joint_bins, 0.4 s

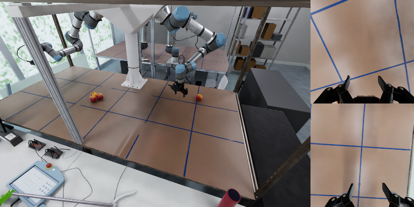R joints 90 -97 98 -90 131 -4, 442 -835 209, 0 -5 -100, 8 -100 5, 87. L joints -53 -69 -116 -106 -129 -22, 296 626 125, -18 7 -98, -33 -94 -1, 88. Camera 1492 742 899, -77 -24 -60, -30 95 1

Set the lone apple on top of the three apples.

128 128 128 128 128 128 254 118 163 142 91 121 131 255
